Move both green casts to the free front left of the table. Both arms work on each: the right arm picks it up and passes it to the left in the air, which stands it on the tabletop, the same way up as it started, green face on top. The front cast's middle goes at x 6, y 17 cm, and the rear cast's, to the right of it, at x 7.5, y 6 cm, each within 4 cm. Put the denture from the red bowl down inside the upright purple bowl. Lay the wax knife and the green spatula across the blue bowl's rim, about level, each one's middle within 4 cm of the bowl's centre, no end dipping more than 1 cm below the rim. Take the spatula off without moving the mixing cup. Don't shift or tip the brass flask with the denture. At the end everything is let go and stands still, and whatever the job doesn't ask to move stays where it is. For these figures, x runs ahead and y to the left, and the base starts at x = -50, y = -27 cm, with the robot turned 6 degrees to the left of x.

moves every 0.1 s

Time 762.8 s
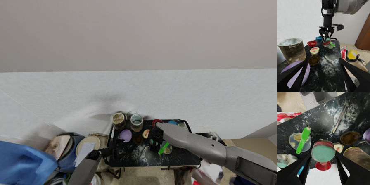C542 R526690314500600498406500533066e617622258 L472683304596507526526497404089e409639189 E500542

R465491491502487500490 L508506499502510498500
R464490493502488501490 L512508498502509498500
R463492490501487501490 L515509497502509498500
R466494489501487500490 L513504499502507499500
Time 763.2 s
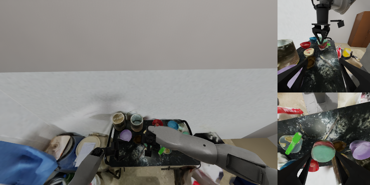C542 R512689308499600499401499516066e610624263 L476687302599505513513499401089e410641196 E500542

R470494491501489500490e482497517 L509499503502505499500
R476494494501491500490e486494517 L506497503502504499500
R482493500502493500490 L504498503
R486492504502495500490 L504499501500502499500
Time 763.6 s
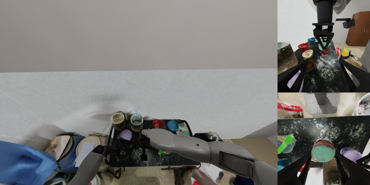C542 R503689304499600499400499504066e605624267 L478686303600504509509501400089e411642199 E500542

R490498502501496500490 L506499500
R492501500501496500490 L506500500
R494501501501496500490e496492511 L506498501
R494501501501496500490e496491513 L506498501
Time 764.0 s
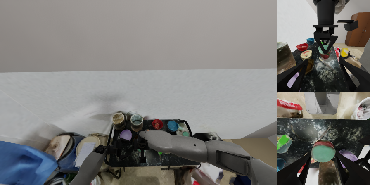C542 R500691302499600499400499497066e603624268 L480687303600503507507500400089e412642200 E500542

R494498506501497499490 L506499501
R494497508502497500490 L506498501
R494498504501497500490 L506498501
R497498502 L504498501
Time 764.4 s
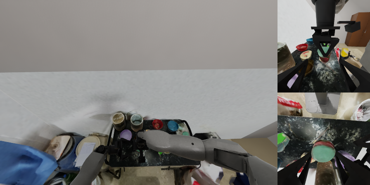C542 R498692302499600499400499494066e601623270 L482687303600503507507500400089e413643200 E500542

R499497503 L502499501
R500497504 L501498501
R500496504 L501498501
R500496504
R500496504
R500496504
R500497503
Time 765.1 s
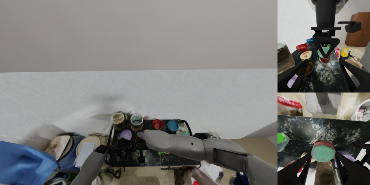C542 R498692303499600500400499493066e601623271 L482687303600503507507500400089e413643200 E500542

R500498502
hold
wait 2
L511502499
L521505499
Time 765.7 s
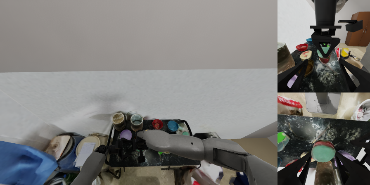C542 R498691303499600500400499493066e601623271 L484687303600504507507501400089e414643200 E500542

L527504499
L524501500
L515500502
L511499502
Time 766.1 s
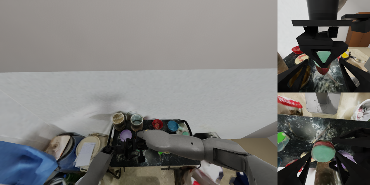C542 R498691303499600500400499493066e601623271 L493688303600503507507500400089e419645200 E500542

L509499502
L508500501
L509500501
L506499501
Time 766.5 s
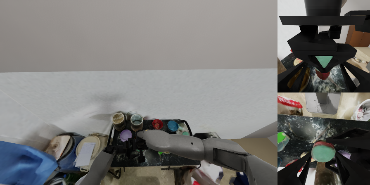C542 R498691303499600500400499493066e601623271 L497689303600503507507500400089e420646201 E500542

L505499501
L505500501
L507500500
L505499500500499500460
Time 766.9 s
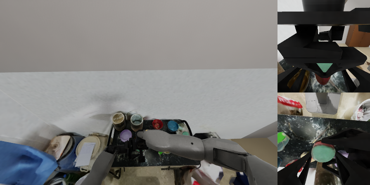C542 R498691303499600500400499493066e601623271 L499689303600503507507501400081e421646201 E500542

L501499500500499500460
L499500499500500500460
L499500499500500500460
L498499500500500500460
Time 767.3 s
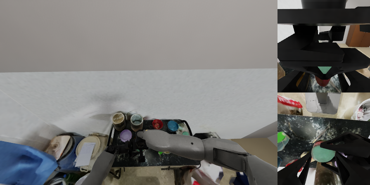C542 R498691303499600500400499493066e601623271 L499689304600503507507501400065e422646201 E500542

L499499500500500500460
hold
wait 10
R500498500500500500514
R500498499500499500511
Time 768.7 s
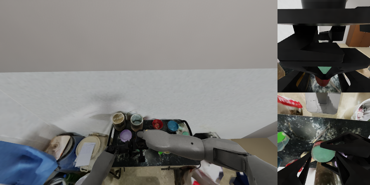C542 R498691303499600500400499493071e601622271 L499689304600503507507501400065e422646201 E500542

R501487500500500500510
R501475501
R512473503
R528478507501501500500e528478506
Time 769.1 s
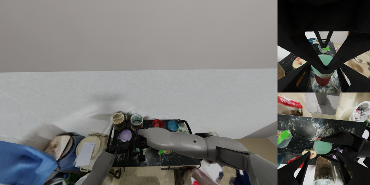C542 R497684303498600500400498492076e602621272 L499689304600503507507501400065e422646201 E500542

R530489505e527479505
R532495510501509499500 L496499499500496500490
R533497511501514500500 L491500498500492500490
R528500506500512500500 L491501495499493500490
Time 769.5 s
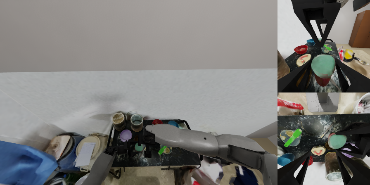C542 R511680307499600501400499505076e613614272 L497689304599503514514500401065e422646198 E500542

R534504505500512499500 L494503493499491500490
R535503505500514500500 L494501496500487501490
R530502505499512500500e522489490 L495499497500488500490
R534502507499513499500e523487490 L498500492499490500490
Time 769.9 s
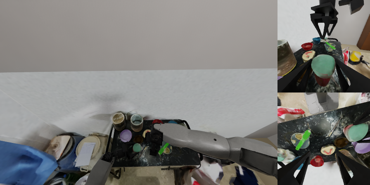C542 R523681309499600500403499522076e622612267 L493690303595505530530500405065e423644188 E500542

R535502508500515500500 L497501495500488500490
R531500509501513500500 L496498498500488499490
R535501508500513499505 L495499496500488499490
R535504504499514499505 L495500495500487500490
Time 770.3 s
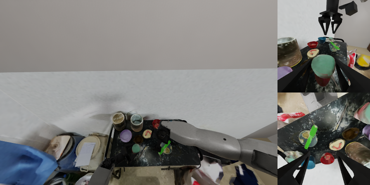C542 R535681314499600501409499541079e629608262 L491690303588505547547500412065e427643180 E500542

R531504504499512500500 L496499496500489500490
R534503507500513499500 L496500494500489500490
R536502508500515499500 L494500496500487500490
R532503506500512499500 L494498498500488499490
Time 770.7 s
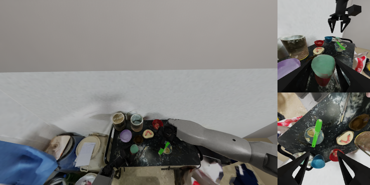C543 R547681317499600501418499557080e636605257 L487691302579505562562500421065e432642171 E500542

R534504506500512499500 L497499495500489499490
R536503507500515500500 L496500496500487500490
R533503506500513500500 L495499497500488500490
R536503506500513499505 L498499496500489500490
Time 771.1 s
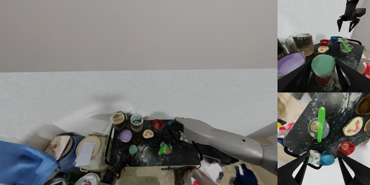C543 R559682320499600502429498571081e641602253 L485692301567506574574499433065e439640164 E500542

R536503506499514499505 L496499497501487500490
R531503505499512499500 L496498499501488500490
R535503507500513499500 L498500497500489499490
R536503507500515500500 L495502496500487500490
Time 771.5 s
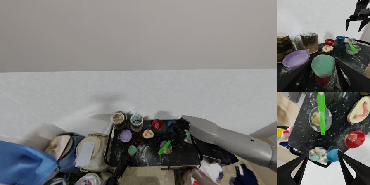C543 R569682323499600501441498581084e645600249 L484692301556506583583500444065e446638160 E500542

R533503506500513499500e508496486 L493501498500488500490
R535503506500513498500e508497486 L499503497500490500490
R535505504499514499500 L500505499501488500490
R531505502499512500500 L500505500501489500490
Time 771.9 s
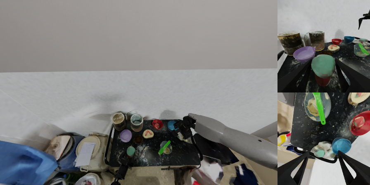C543 R581683326499600502458498591084e647598245 L480694300540506592592500460065e455637156 E500542

R535504504499513499500 L503505499500493499490e506498499
R537502508500516499500 L502504499500494500490e497499500
R530502507500512499500 L499504499500496501490
R530504504500513499505 L498508500
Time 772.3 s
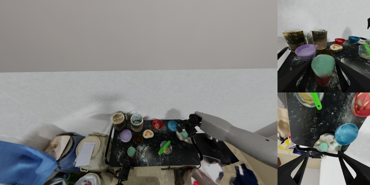C543 R595683330499600502478498598085e650596242 L481697300530506595595499470065e457637156 E500542

R530506504499517500505 L501511500
R529513504499516499500 L501508500e489503506
R526517503500512498500 L501501502e487501504
R518516501500509499500 L501496502
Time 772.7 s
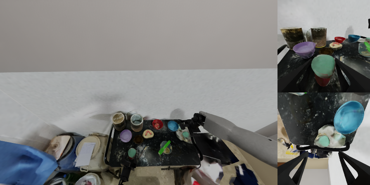C543 R605688332500600502498498600088e650596240 L482701299530507595595499470065e455638157 E500542

R509510498499505500500 L497497502
R502510498499503500500 L499497502
R499511500500503500500 L500496501
R498512499 L500497501
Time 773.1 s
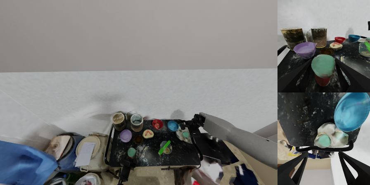C543 R607691332500600501503499600088e650598240 L481700300530507595595500470065e454638157 E500542

R499510498500502500500 L500498501e492500501
R500508498 Le492500501
R500508498
R499508498
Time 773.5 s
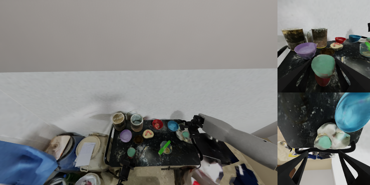C543 R607694332500600502505498600088e649599240 L481700300530506595595500470065e453638158 E500542

R499509498
R500507499
R500505499
R500503498
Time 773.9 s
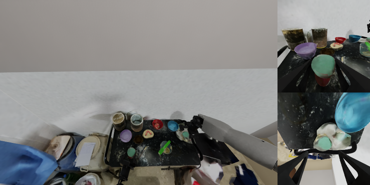C543 R607696332500600502506498600088e648600240 L481700300530506595595500470065e453638158 E500542

R500502498
R500502498
R500501498
R500501498
R500501498
hold
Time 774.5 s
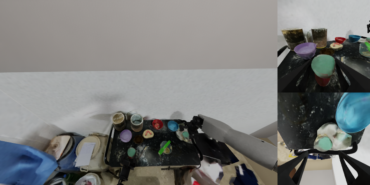C543 R607697332500600501506499600088e648601240 L481700300530506595595500470065e453638158 E500542

hold
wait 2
R502510500 L499507499
R503518500 L499513499
R503518499 L499513500
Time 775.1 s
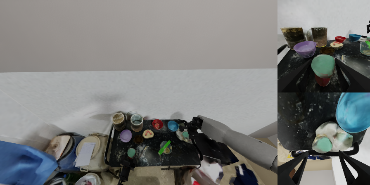C543 R608701332500600502506498600088e647602240 L481703300530506595595500470065e453639159 E500542

R500515497 L500508501
R501512500 L500503501
R501510501 L500502501
R501508501 L500502500
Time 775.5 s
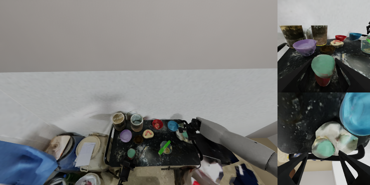C543 R608706332500600502506498600088e645604241 L480706300530506595595500470065e453639160 E500542

R500506500 L500502500
R500506500 L500501500500501500517
R501506499 L500500501500501500517
R501507500 L500499501500500500515
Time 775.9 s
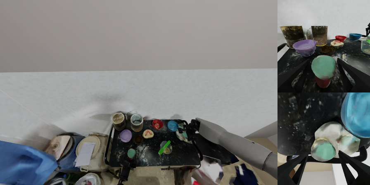C543 R608709332500600502506498600088e644606241 L480705300530505595595500470079e453639161 E500542

R500506500
R500502500500499500460
R500499500500499500460
R501498500500500500460
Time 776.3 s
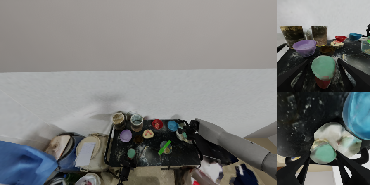C543 R608710332500600502505499600071e643606241 L480705300530505595595500470080e453640161 E500542

R501498500500500500460
R501498500500500500460
R501499500500500500460
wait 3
R500485500 L497492491
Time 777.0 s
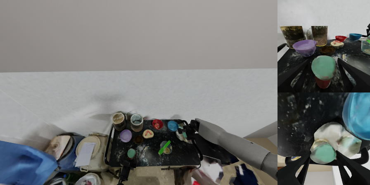C543 R607710332500600501505499600071e644606241 L480705300530505595595500470080e452639160 E500542

R500471500 L495484482
R488469498500493500490 L494480479500502500500
R479474498501487499490 L493483480499504500500
R480483500501490500490 L494488488
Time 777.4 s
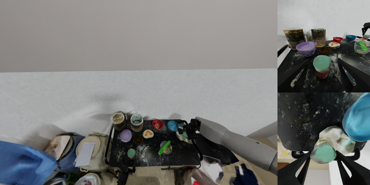C543 R603701329500600501494499600071e646602241 L479699293533506594594499467080e448635153 E500542

R474486496500490501490 L495490496500506500500
R471485494500487500490 L498490500500510500500
R472484496501488500490 L498491501501510501500
R470484498501488501490 L496490503501510501500
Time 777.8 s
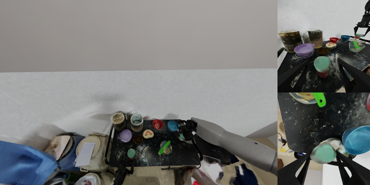C543 R592697326500600500478500598071e646602242 L478696292545506589590499455080e440634153 E500542

R469484497501486500490 L498489503501512500500
R470486497501488500490 L499489504501510500500
R465488496501487501490 L497490504501510501500
R465490495501486501490 L499489504500512500500
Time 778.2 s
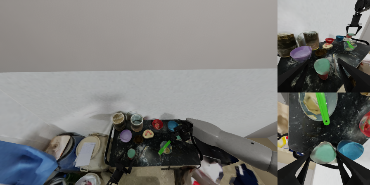C543 R583694324501600500463500593071e645602244 L478694293556505583583499444080e432634156 E500542

R470490497501488501490 L500490503500511500500
R468492496501488501490e490508506 L497491505501510501505
R466493495501486500490e488510507 L498491505501512500505
R468495495500488501490 L499492504500510500500
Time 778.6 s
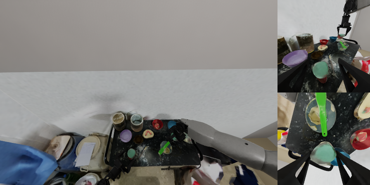C543 R571692322501600501446499584071e642605247 L479690293569504572573499431083e423634161 E500542

R466496492500488502490 L497493506501509501500
R466497492500486501490 L498493505501511500500
R470495496501488500490 L499495503500511500500
R465494497501488501490 L496494507501510501500
